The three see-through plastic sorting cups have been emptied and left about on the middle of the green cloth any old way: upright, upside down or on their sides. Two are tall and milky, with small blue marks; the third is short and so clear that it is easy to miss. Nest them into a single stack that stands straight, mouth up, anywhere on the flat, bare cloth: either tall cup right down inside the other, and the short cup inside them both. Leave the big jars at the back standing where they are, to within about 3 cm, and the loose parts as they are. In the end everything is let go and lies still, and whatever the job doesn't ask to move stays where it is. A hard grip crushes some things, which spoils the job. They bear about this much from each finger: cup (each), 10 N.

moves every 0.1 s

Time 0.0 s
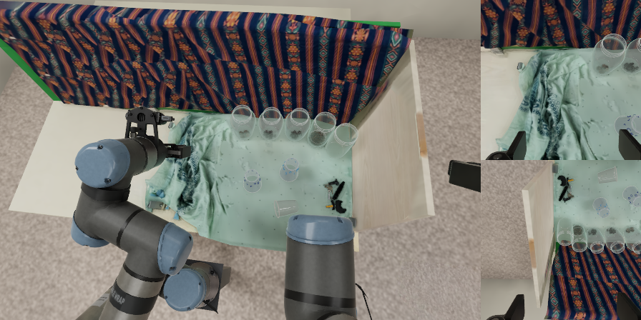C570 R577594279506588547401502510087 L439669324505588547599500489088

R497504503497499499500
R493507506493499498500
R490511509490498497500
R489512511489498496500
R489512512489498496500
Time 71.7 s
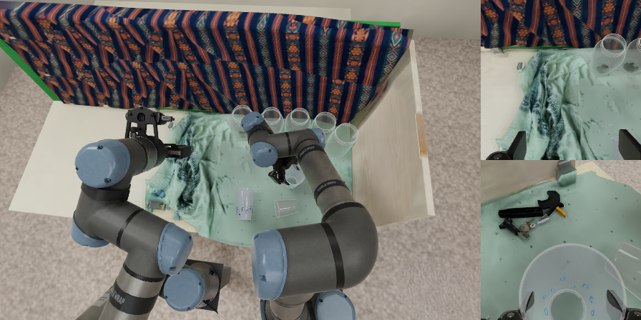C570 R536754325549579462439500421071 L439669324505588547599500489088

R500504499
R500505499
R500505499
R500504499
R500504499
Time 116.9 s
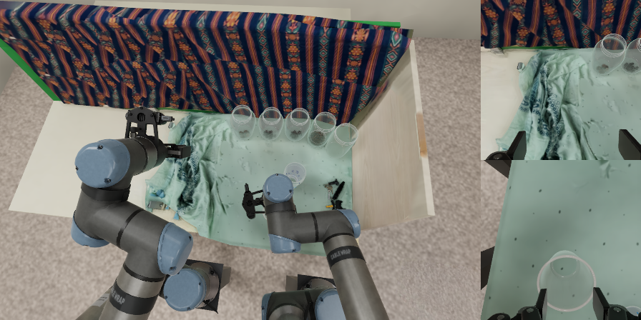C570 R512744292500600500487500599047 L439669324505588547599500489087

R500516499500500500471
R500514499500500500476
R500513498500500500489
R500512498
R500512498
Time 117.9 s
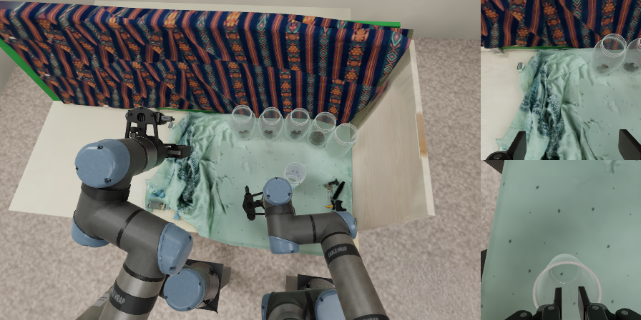C570 R512751292500600501487499599019 L439669324505588547599500489087

R500508498
R500507498
R500506498
R500506498
R500506498
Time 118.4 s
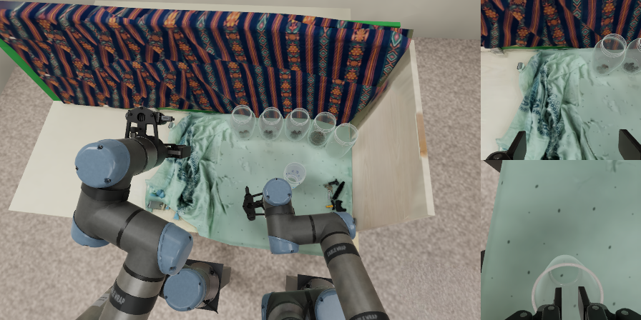C570 R512753292500600501487499599019 L439669324505588547599500489087

R500506498
R500505498
R500505499
R500505499
R500505499
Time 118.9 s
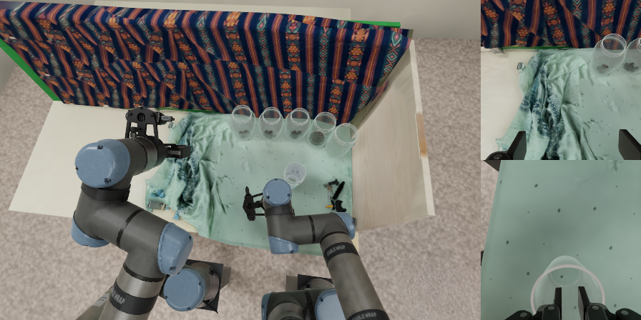C570 R512754292500600501487499599019 L439669324505588547599500489087

R500506498
R500505498
R500504498499500499513
R500503498499500500513
R500502498499500500513
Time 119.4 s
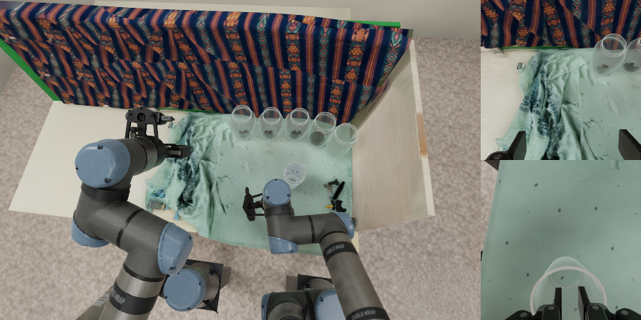C570 R512755292500600501487499599019 L439669324505588547599500489087

R500502499500500500513
R500501499500500500506
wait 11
R500501500
R500502500
R500502500
R500503500
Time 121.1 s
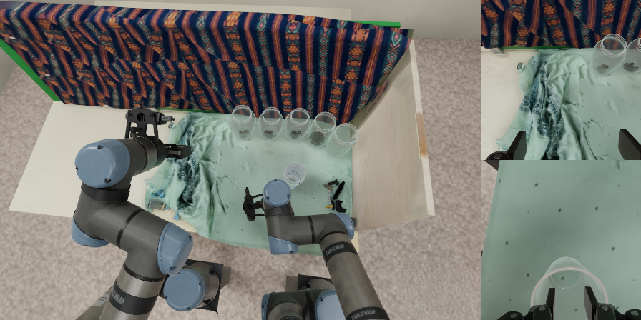C570 R512755292500600501487499599032 L439669324505588547599500489087

R500504499
R500504499
R500504499
R500505499
R500504500
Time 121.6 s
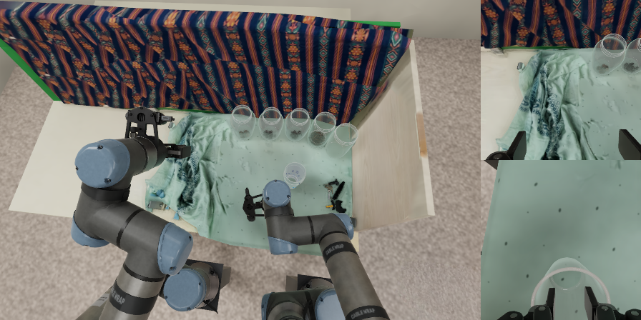C570 R512756292500600501487499599031 L439669324505588547599500489087

R500504499
R500504500
R500504499
R500504499
R500505499
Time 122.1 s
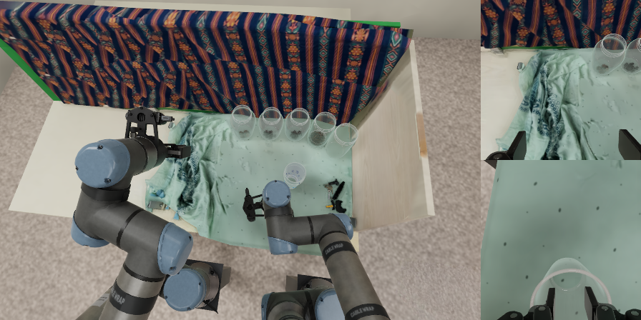C570 R512757292500600501487499599031 L439669324505588547599500489087

R500504499
R500505499
R501505499
R501504499
R501504499
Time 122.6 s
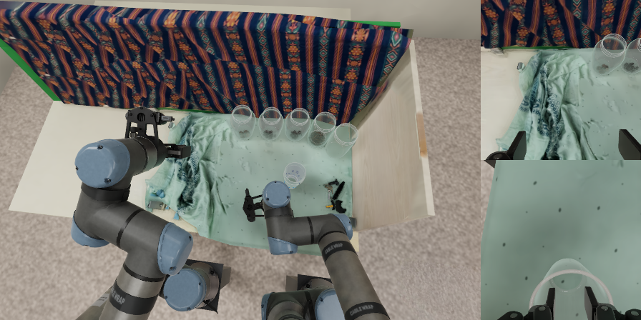C570 R512758292500600501487499599031 L439669324505588547599500489087

R500504500
R500504500
R500504500
R500505499
R500500500
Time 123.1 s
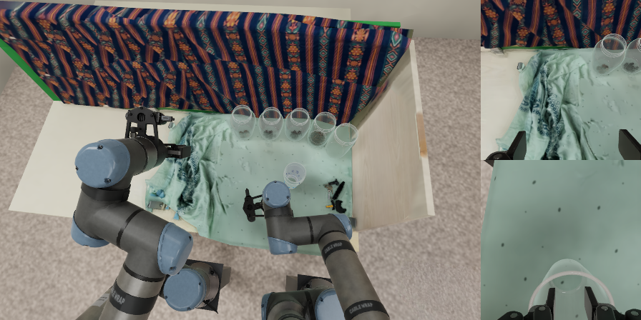C570 R512759292500600501487499599031 L439669324505588547599500489087

R500500500
hold
hold
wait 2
R500485500
R500470500
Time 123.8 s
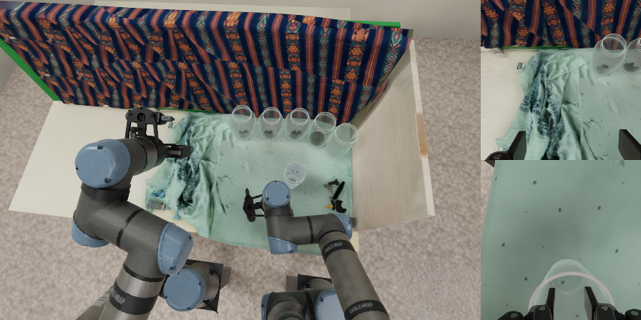C570 R512759292500600500487500599031 L439669324505588547599500489087

R500456500
R500446500
R500456500
R500469500
R500482499
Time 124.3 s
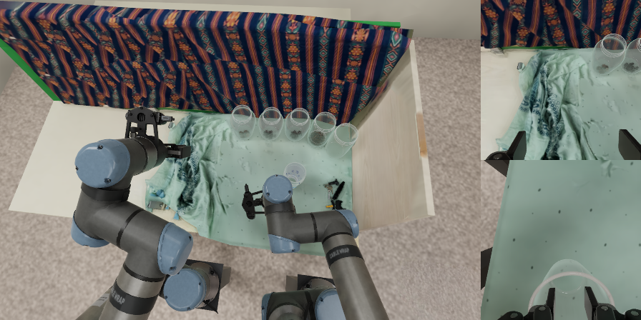C570 R512746292500600500487500599031 L439669324505588547599500489087

R500491500
R500496500
hold
hold
hold
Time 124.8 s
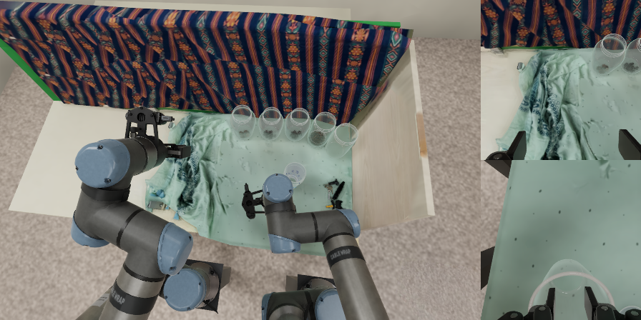C570 R512744292500600500487500599031 L439669324505588547599500489087

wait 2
R507485509
R514469519
R522455530
R527446537
R532444544
R535446548
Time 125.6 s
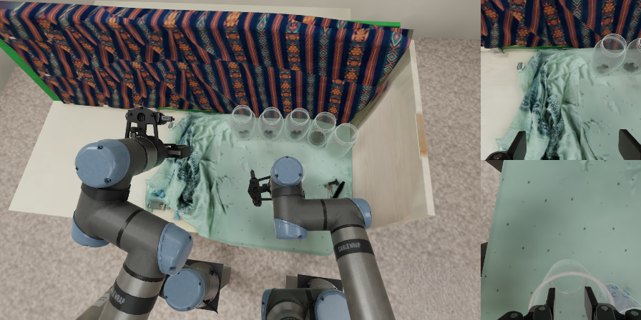C570 R518731301500600501487499599031 L439669324505588547599500489087

R531457542
R526468535
R521478528
R517485523
R515488521
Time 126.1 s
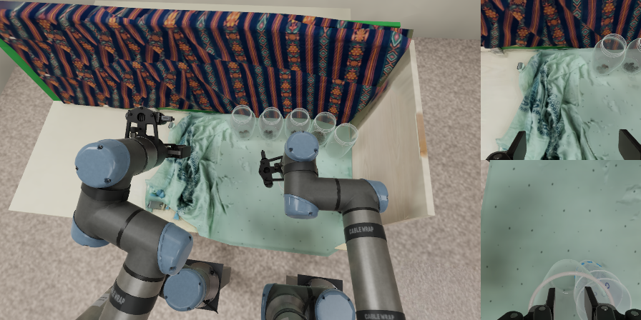C570 R526721311500600501487499599031 L439669324505588547599500489087

R513490519
R512491517
R509493513
R509496512
R508498511
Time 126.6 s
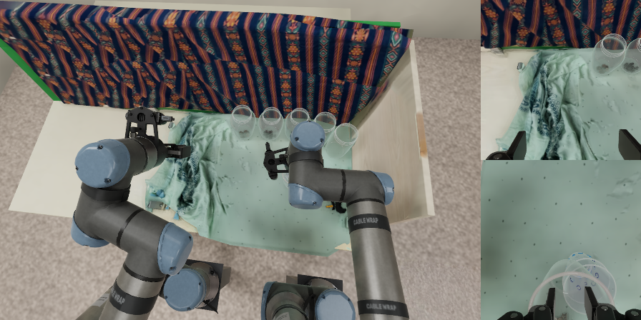C570 R529719316500600501487499599031 L439669324505588547599500489087

R508500511
R508500511
R508501511
R507501511
R507501510
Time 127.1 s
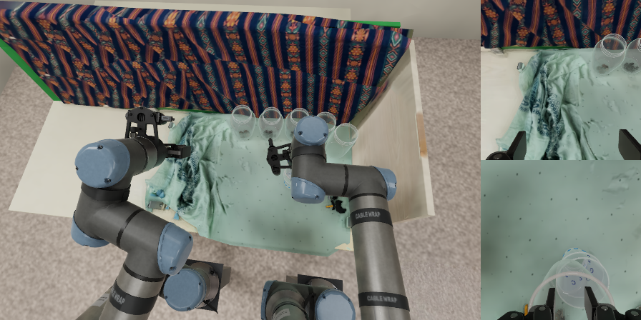C570 R531719319500600500487500599031 L439669324505588547599500489087

R506501509
R506500508
R505500507
R505500506
R504501506
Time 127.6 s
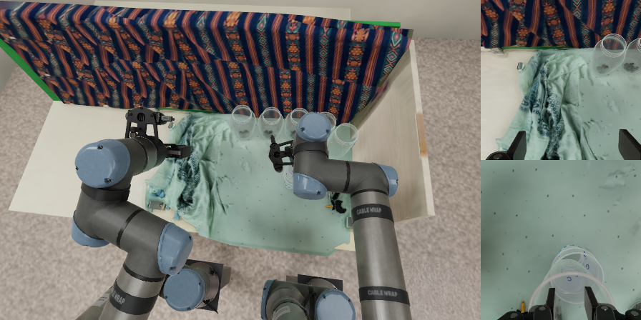C570 R533719321500600500487500599031 L439669324505588547599500489087

R504501505
R503501505
R503501505
R503500504
R503500504
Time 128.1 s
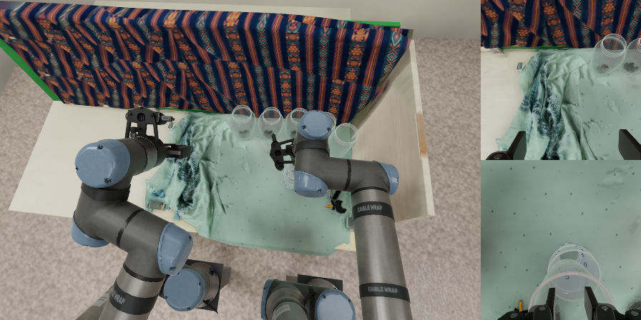C570 R534719322500600500487500599031 L439669324505588547599500489087

R503500504
R503500504
R503501504
R503501504
R503501504
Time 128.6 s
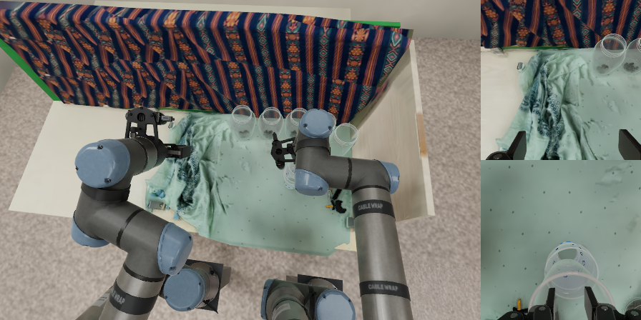C570 R534719323500600500487500599031 L439669324505588547599500489087

R503500504
R502500504
R502500503
R501500502
hold
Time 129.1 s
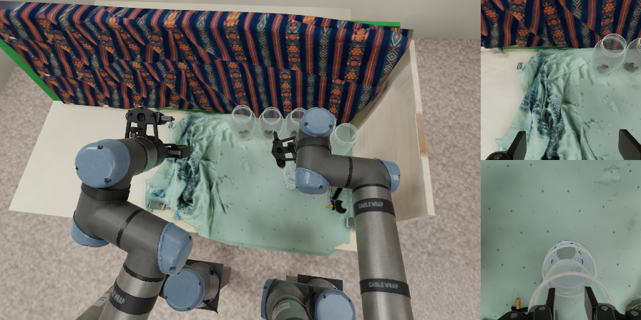C570 R535719324500600500487500599031 L439669324505588547599500489087

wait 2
R500507501
R500513501
R499518501
R499523500
R498525500
R498526500
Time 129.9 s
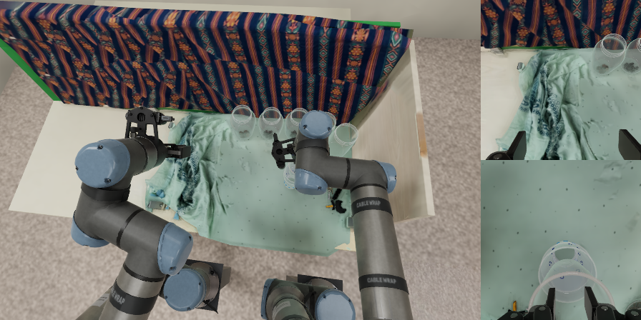C570 R535724325500600501487499599031 L439669324505588547599500489087

R497526500
R497525500
R498524499
R498522499
R499520499
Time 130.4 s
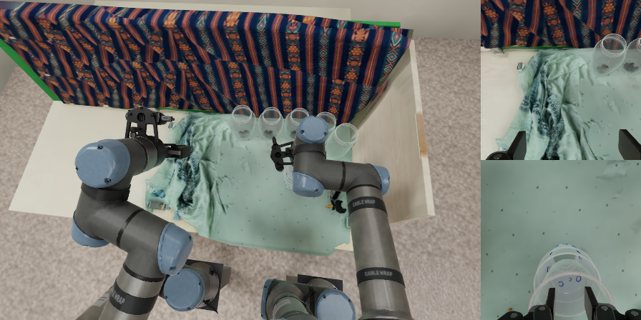C570 R535731325500600501487499599031 L439669324505588547599500489087

R499519499
R499517498
R499516498
R499514498
R499513498
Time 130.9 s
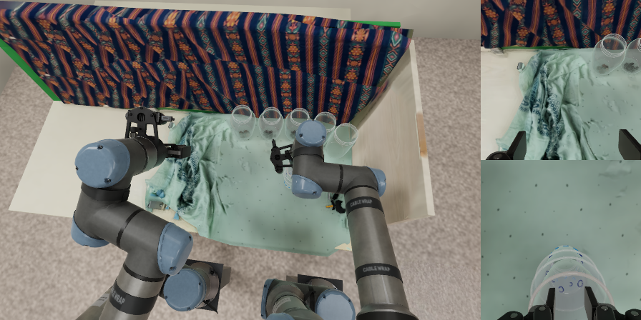C570 R535735325500600501487499599031 L439669324505588547599500489087

R499512499
R499511499
R499510499
R499509499
R499508498
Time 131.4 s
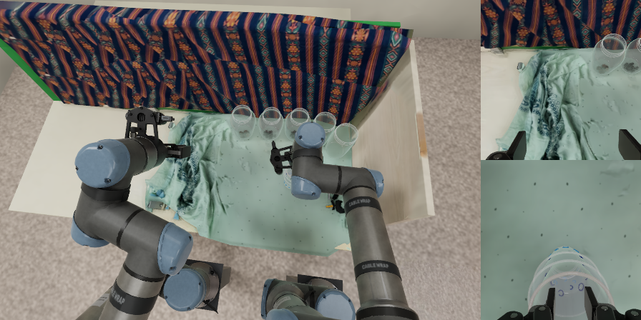C570 R535738325500600501487499599031 L439669324505588547599500489087

R499507498
R499507498
R499506499
R499506499
R499506499
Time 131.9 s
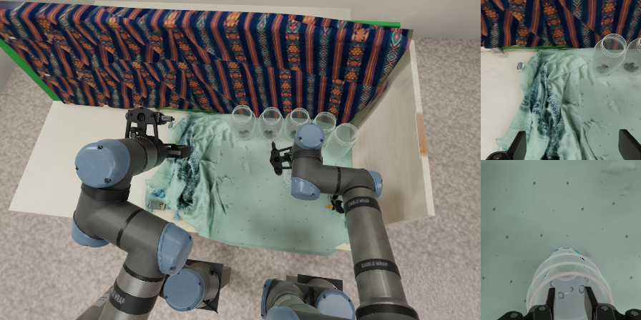C570 R535740325500600501487499599031 L439669324505588547599500489087

R499506498
R499506498
R499506498
R499505499
R499505499
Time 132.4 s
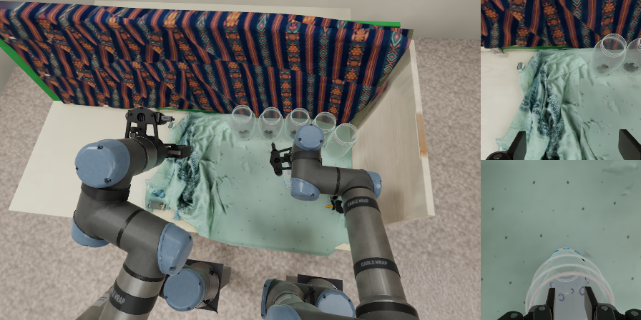C570 R535741325500600501487499599031 L439669324505588547599500489087

R499505499
R499505498
R499504498
R499504498
R499503498
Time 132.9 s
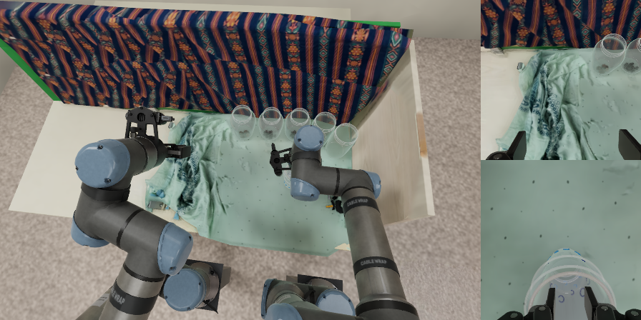C570 R535742325500600501487499599031 L439669324505588547599500489087

R499502499
R499502499
R499501499
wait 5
R500501500
R500502500
R500502500
R500503500
R500503500
R500503500
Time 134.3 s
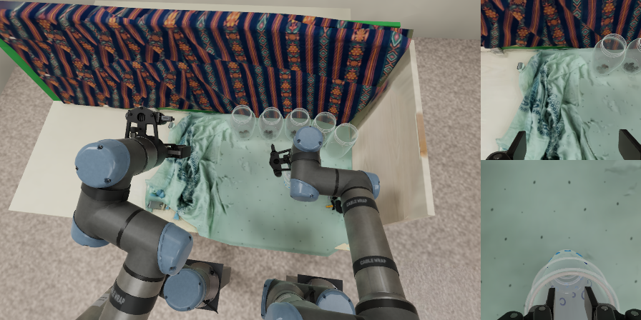C570 R534743325500600500487500599031 L439669324505588547599500489087

R500504500
R500504501
R500504501
R500504501
R500504500
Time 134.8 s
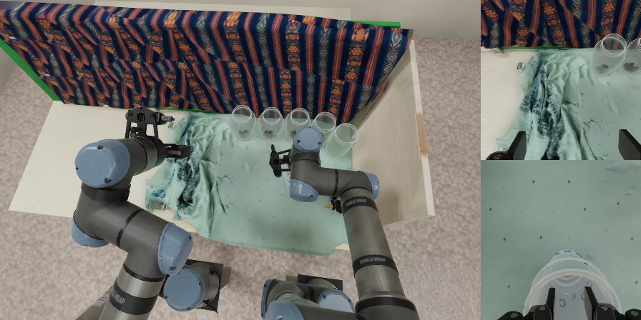C570 R534744325500600500487499599031 L439669324505588547599500489087

R500500500
R500500500
R500498500
hold
R500498500500500500488
R500498501500500500488
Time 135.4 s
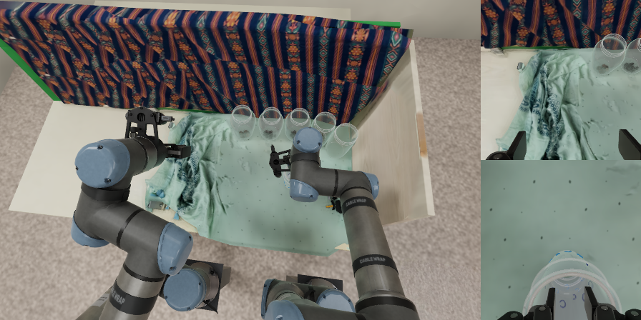C570 R534745325500600500487500599031 L439669324505588547599500489087

R500498501500500500488
R500498501
R500499501500500500495
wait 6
R500481500
R500462499
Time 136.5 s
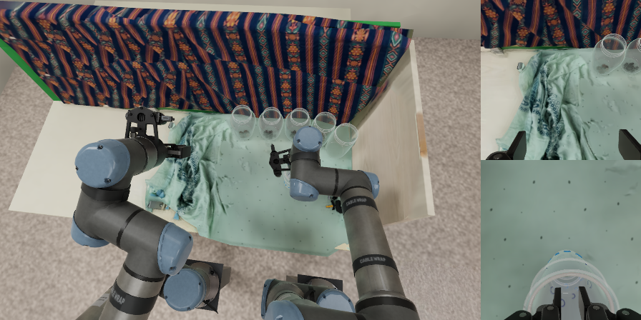C570 R534743325500600500487500599020 L439669324505588547599500489087

R500442500
R500429500
R500422499501500500540
R500419499501500500540
R500437499501500500540
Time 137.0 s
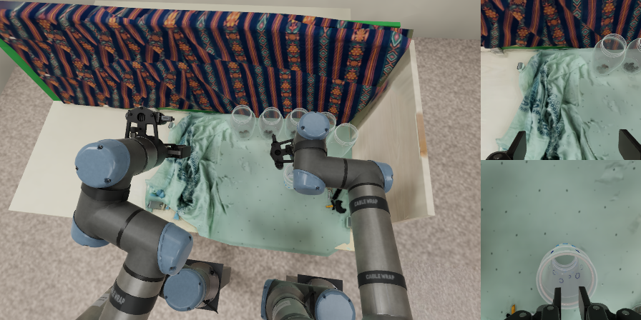C570 R534726325500600500487500599020 L439669324505588547599500489087

R500456499500500500540
R500475499500500500540
R500487499500500500540
R500494500500500500528
R500497500500500500528
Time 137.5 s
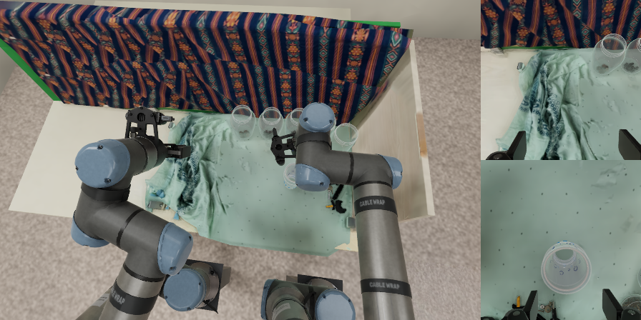C570 R534715325500600500487500599071 L439669324505588547599500489087

R500498500500500500523
R500499500500500500510
hold
hold
hold
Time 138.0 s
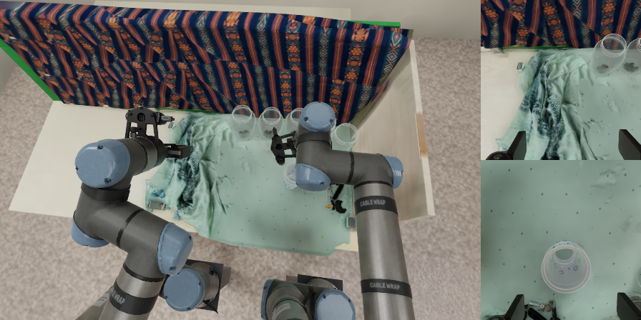C570 R534714325500600500487500599087 L439669324505588547599500489087

hold
hold
hold
hold
hold
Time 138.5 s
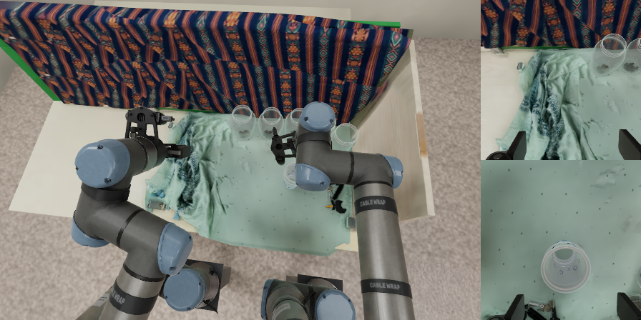C570 R534714325500600500487499599087 L439669324505588547599500489087

hold
hold
hold
hold
hold
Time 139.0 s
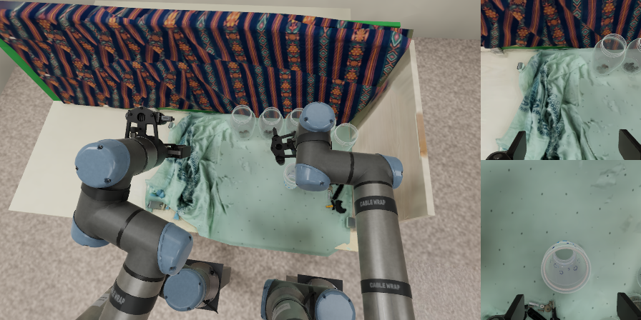C570 R534715325500600500487500599087 L439669324505588547599500489087

done
